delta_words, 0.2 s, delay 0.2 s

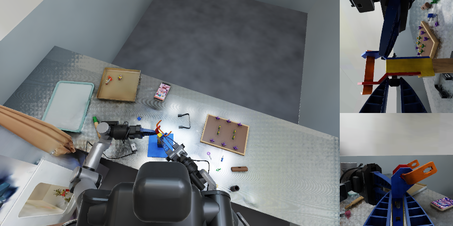R -17 981 313, -65 -23 72, 74 0 67, 18. L -64 997 354, 100 0 -1, 0 100 0, 18. Camera 1193, 2 90 43, 100 -2 0

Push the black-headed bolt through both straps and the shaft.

R tipaway 0 close 18 L right 2 near 2 tipaway 0 close 18
